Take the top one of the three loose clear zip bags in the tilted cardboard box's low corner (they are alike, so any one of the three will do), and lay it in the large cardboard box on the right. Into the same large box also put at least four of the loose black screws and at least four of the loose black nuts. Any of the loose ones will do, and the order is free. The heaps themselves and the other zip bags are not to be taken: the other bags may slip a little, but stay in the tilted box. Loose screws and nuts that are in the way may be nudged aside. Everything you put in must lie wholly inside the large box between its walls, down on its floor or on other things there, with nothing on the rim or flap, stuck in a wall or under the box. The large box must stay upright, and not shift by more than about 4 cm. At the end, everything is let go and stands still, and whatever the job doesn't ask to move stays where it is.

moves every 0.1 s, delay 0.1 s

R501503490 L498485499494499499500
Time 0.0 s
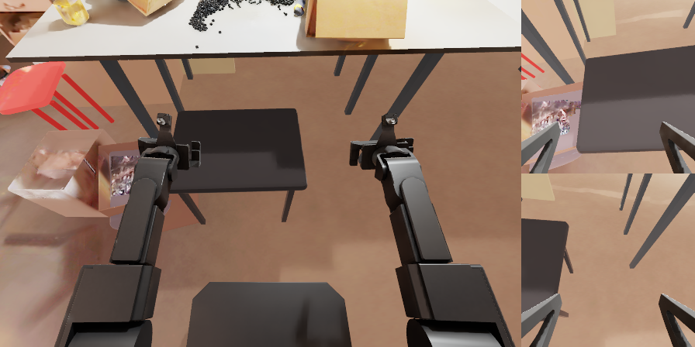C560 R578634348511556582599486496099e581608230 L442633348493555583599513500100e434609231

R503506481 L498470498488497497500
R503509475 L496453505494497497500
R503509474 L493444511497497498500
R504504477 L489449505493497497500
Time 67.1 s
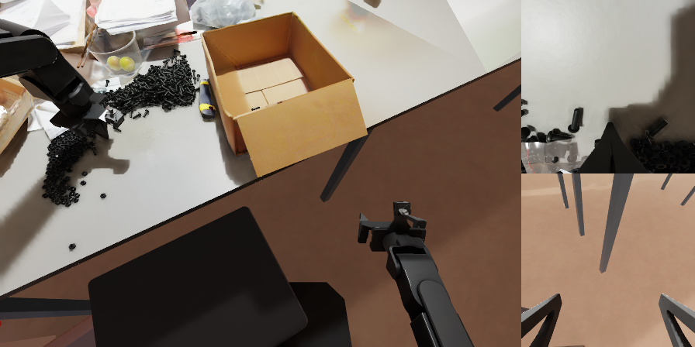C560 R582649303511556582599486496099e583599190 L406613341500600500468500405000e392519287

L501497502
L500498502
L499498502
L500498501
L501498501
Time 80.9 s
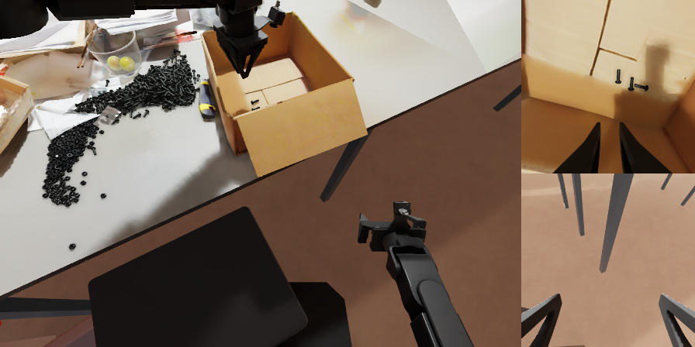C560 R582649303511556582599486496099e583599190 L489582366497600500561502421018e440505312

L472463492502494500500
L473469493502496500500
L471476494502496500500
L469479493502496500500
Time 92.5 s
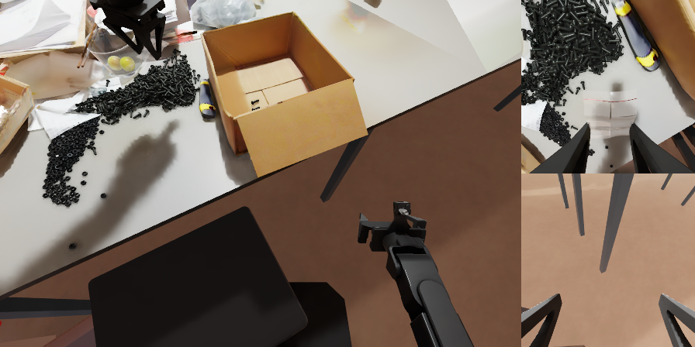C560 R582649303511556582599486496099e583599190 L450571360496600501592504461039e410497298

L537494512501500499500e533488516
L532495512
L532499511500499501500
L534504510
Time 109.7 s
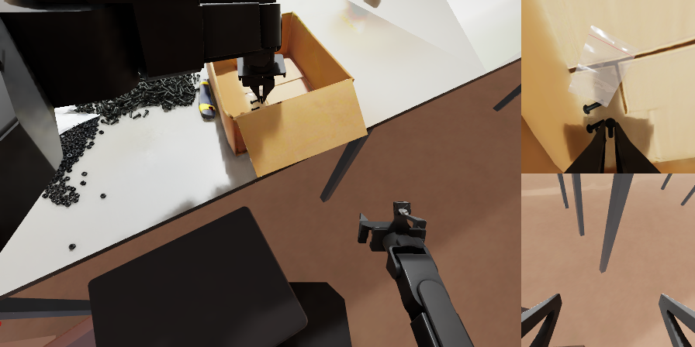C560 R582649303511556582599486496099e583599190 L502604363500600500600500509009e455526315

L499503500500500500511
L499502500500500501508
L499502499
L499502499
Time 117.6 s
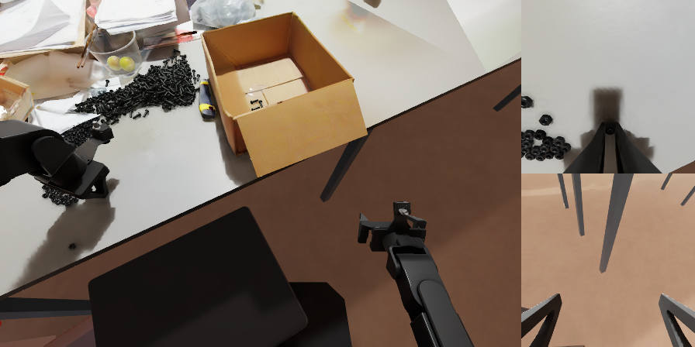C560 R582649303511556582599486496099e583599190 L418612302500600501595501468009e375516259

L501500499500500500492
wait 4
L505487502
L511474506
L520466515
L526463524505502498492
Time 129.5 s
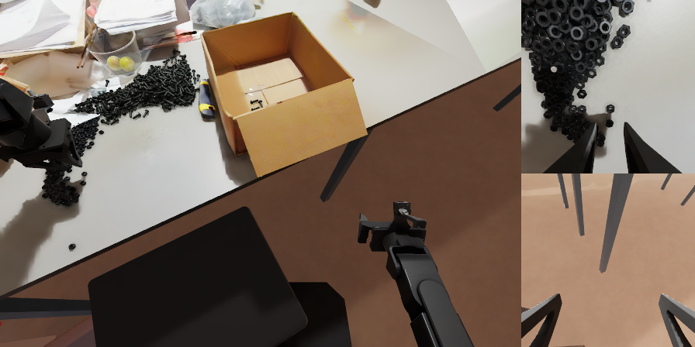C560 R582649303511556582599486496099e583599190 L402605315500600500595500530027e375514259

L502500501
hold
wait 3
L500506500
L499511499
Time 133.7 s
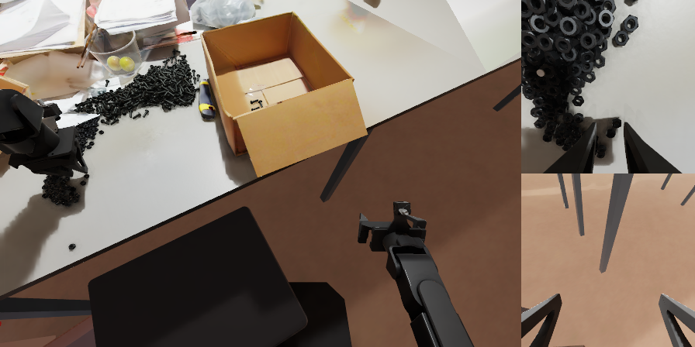C560 R582649303511556582599486496099e583599190 L402609314499600499595501530027e375516261

L501496503
L500497502
hold
hold
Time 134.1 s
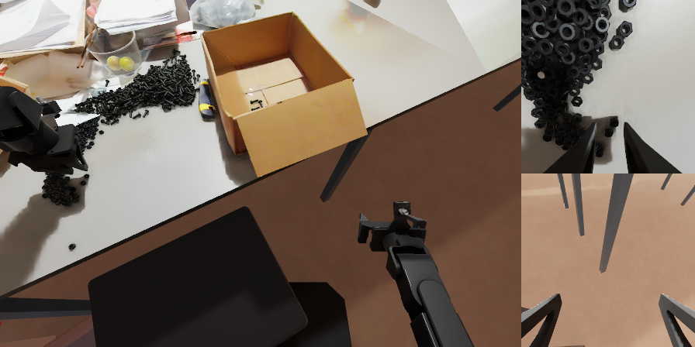C560 R582649303511556582599486496099e583599190 L403609315500600500596500530027e375516261

hold
L502504499
L503507499
L504509497
L505511496
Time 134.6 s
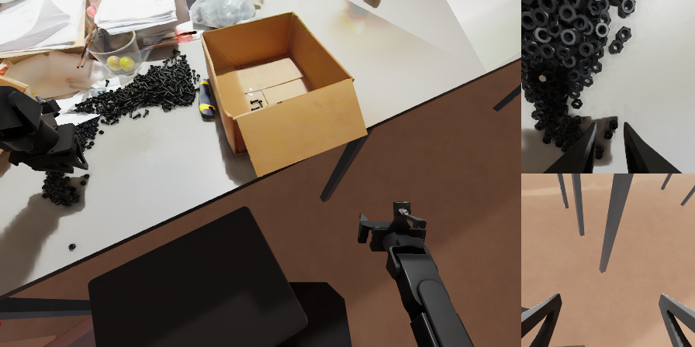C560 R582649303511556582599486496099e583599190 L402608316499600502595500530027e375516261

L505514494
L505514494
L505512495
L505511497
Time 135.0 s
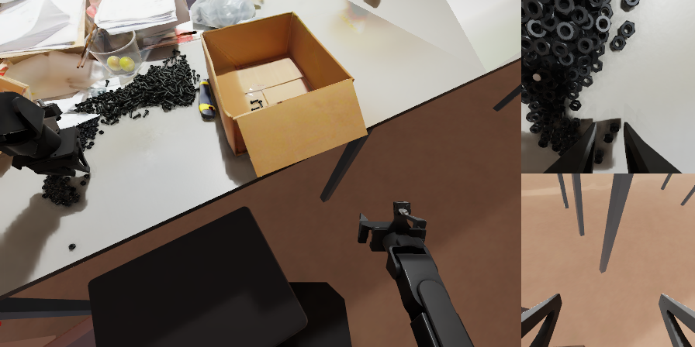C560 R582649303511556582599486496099e583599190 L403611315500600502595500530027e375516261

L505510497
L505508497
L505507497498501500474
L504507497498501500474
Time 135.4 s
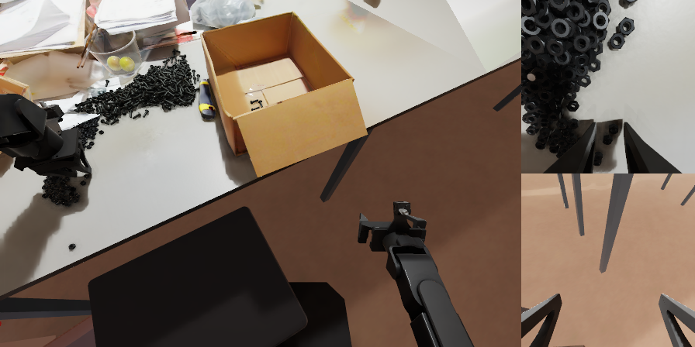C560 R582649303511556582599486496099e583599190 L403611315500600502595500530019e375517261

L503506498498501500489
L500505497
L500504498
L500503498
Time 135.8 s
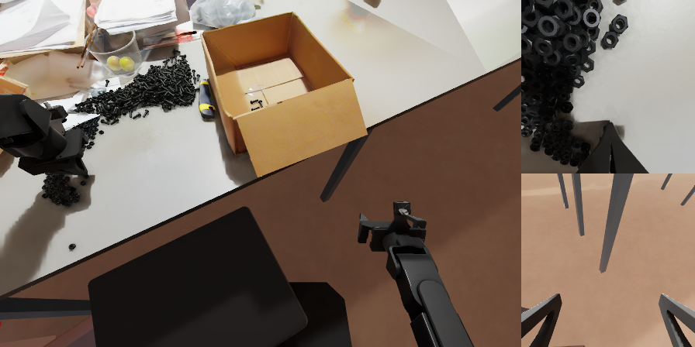C560 R582649303511556582599486496099e583599190 L404612315500600501596500530000e376517262

L500503498
L500503498
L500503498
L500503498
L500503498
L500503498
L500503498
L499503497
L499503497
L499503497
L499503497
L499503497
L499503497
L499496497
L499488497
L500487498500509501532
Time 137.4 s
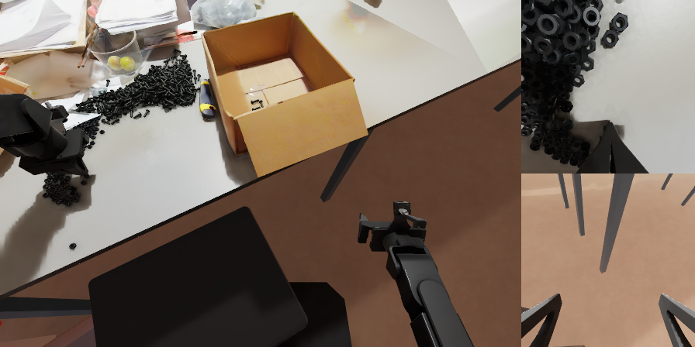C560 R582649303511556582599486496099e583599190 L404612314500600498595500530000e376517262

L500487502502517501532
L499487501502518499523
L495487500502518500505
L493487498501517501500
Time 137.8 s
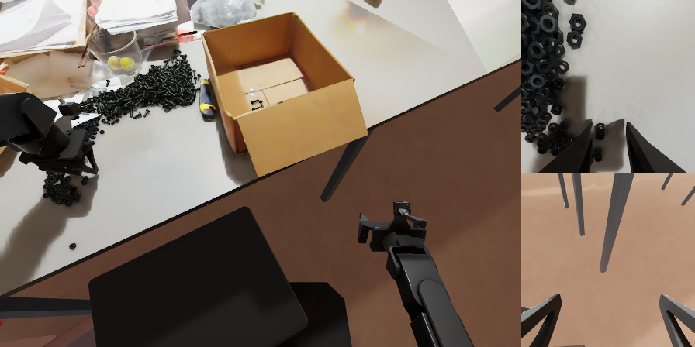C560 R582649303511556582599486496099e583599190 L406610314500600499600500504032e376516262

L495487500501517500500
L494491502502514501500
L492496501502510501500
L492496500501504501500
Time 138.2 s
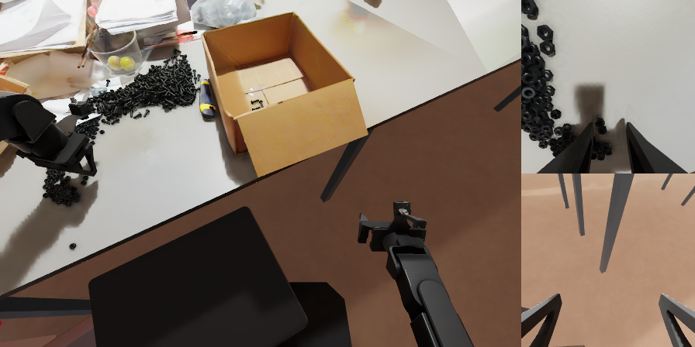C560 R582649303511556582599486496099e583599190 L408609313501600499597498476032e375514260

L489494503
L491493503502498501500e497500492
L492493503e497500492
L492495502
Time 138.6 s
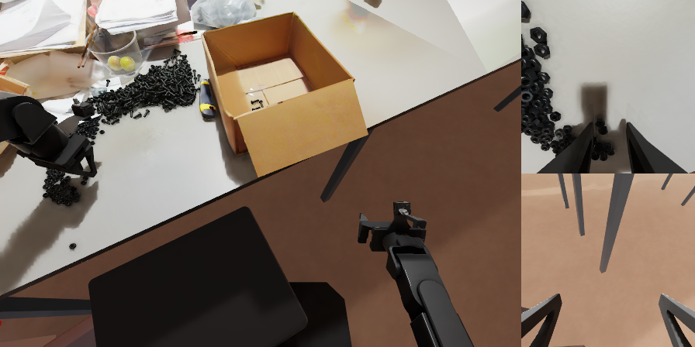C560 R582649303511556582599486496099e583599190 L408608314501600500597499475032e375514260

L492497498
L493497499
L497497500
L499498501
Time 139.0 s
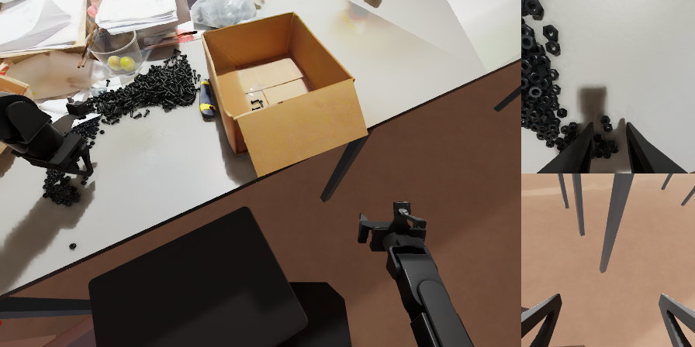C560 R582649303511556582599486496099e583599190 L406608313500600500597500477032e374514258

L500498502
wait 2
L498503500
L496506500
L495508500
L497508498
L499509497
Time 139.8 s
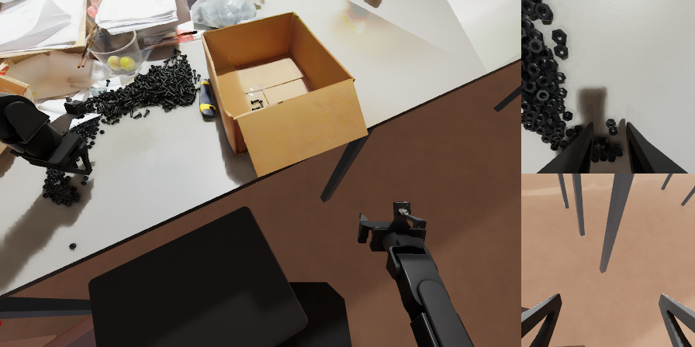C560 R582649303511556582599486496099e583599190 L404609314500600501597500477032e374515258

L501510498
L501511497
L502510497
L502509497
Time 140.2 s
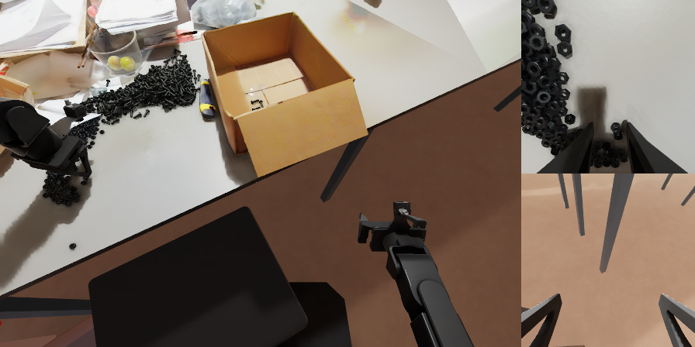C560 R582649303511556582599486496099e583599190 L403611314500600501598501478032e374515259

L503507497
L504506497
L505505498
L505505498
L505505498
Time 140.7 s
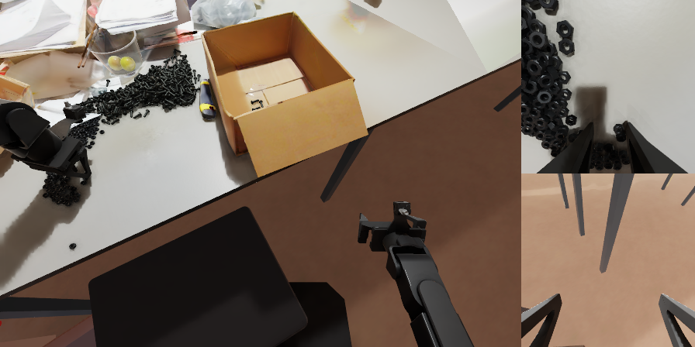C560 R582649303511556582599486496099e583599190 L402612314500600501598501479032e374516259

L505504499
L503502500
hold
hold
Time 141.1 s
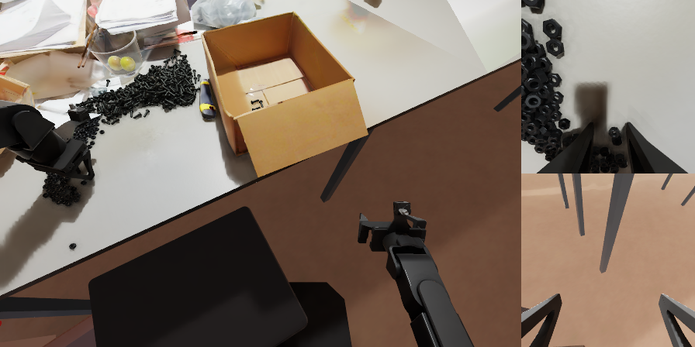C560 R582649303511556582599486496099e583599190 L403613314500600500597500477032e375516260

hold
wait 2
L501499500500500500468
L500499500500500500468
L500499500500500500484
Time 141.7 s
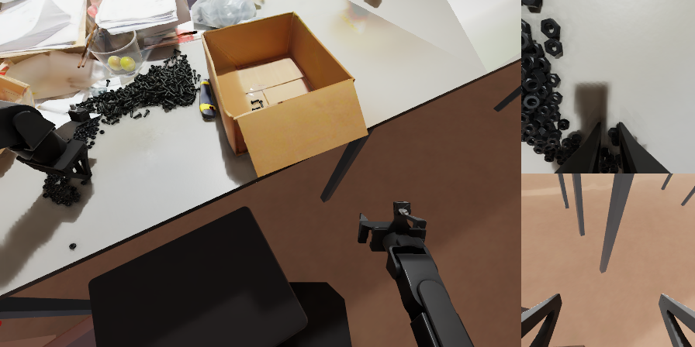C560 R582649303511556582599486496099e583599190 L403613314500600500597500477012e375516260

L500499500500500500494
L500499500500500500494
L500499500500500500494
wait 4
L506487503
L512474506
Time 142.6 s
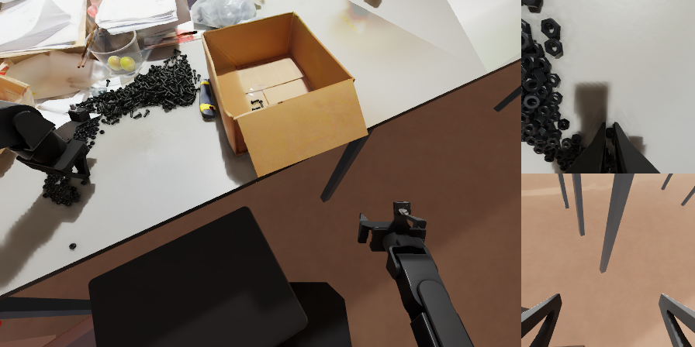C560 R582649303511556582599486496099e583599190 L403613313499600499598501478008e375516260

L521467513503501499493
L528464519504502498493
L532468519503503498493
L534470520503503498493
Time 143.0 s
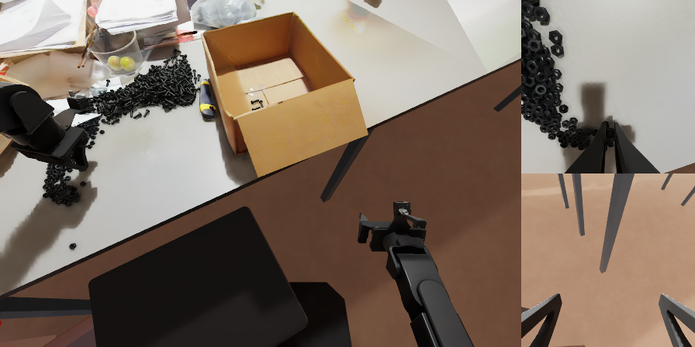C560 R582649303511556582599486496099e583599190 L410603316498600497598502479008e376514262

L534471519503502498493
L533472520503502499493
L533473519503502499493
L534473519503502498493e510497517
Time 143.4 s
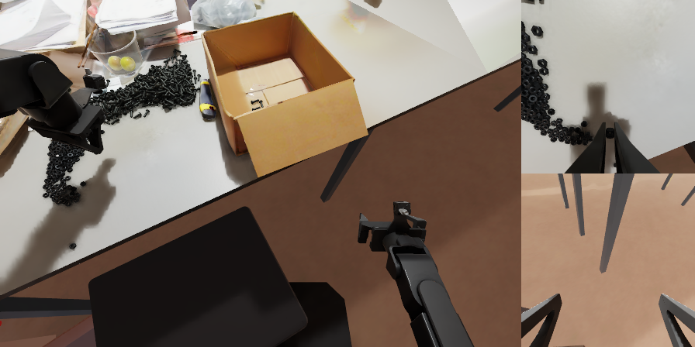C560 R582649303511556582599486496099e583599190 L419597321498600497598501479008e379512268

L534474518503502498493e511496518
L534476519503502499493
L534477516502503499493
L533476517503502499493
